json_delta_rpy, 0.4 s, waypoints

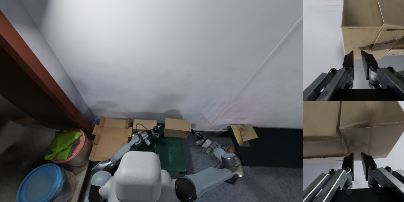R 506 -430 129, 70 71 0, 0 0 100, 15. L 524 -158 176, 57 -82 0, 0 0 -100, 14. Camera -42 -33 1224, 63 0 -77, 3 -100 2

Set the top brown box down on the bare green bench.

{"right": {"position": {"x": -5.4, "y": 16.2, "z": 13.4}, "rotation": {"roll": 0.7, "pitch": -0.2, "yaw": -0.5}}, "left": {"position": {"x": -5.4, "y": -12.9, "z": 4.7}, "rotation": {"roll": -0.6, "pitch": 0.3, "yaw": 0.1}}}
